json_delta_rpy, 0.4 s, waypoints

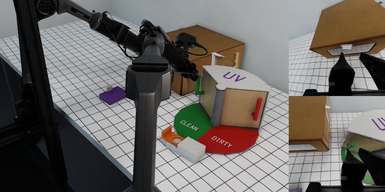R 458 40 146, 68 -7 -73, -8 -100 3, 29. L 461 259 141, 77 17 -61, -3 -95 -30, 46. Camera -207 -587 626, 51 68 -53, 80 -60 0

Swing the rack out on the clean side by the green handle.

{"right": {"position": {"x": -0.2, "y": 0.1, "z": 0.1}, "rotation": {"roll": 0.1, "pitch": 0.0, "yaw": -0.1}, "grip": 0.30}, "left": {"position": {"x": 0.7, "y": 5.1, "z": -1.4}, "rotation": {"roll": 0.1, "pitch": 0.0, "yaw": -0.1}, "grip": 0.47}}
